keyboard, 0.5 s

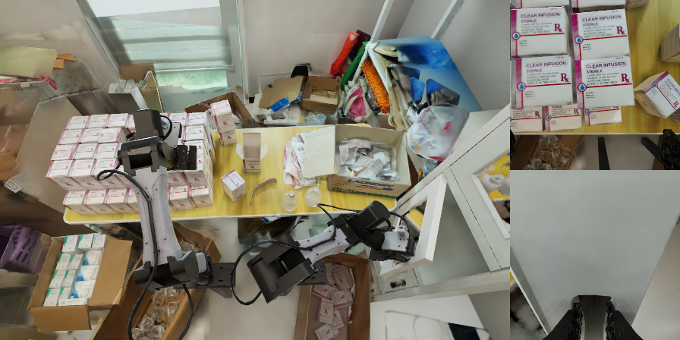R 419 794 157, 85 32 -42, -44 0 -90, 18. L -244 638 407, -2 87 50, 100 2 1, 94. Camera 960, -2 87 50, 100 2 0

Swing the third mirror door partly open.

R> a25 f13 w12 k1 q7 j9 z6
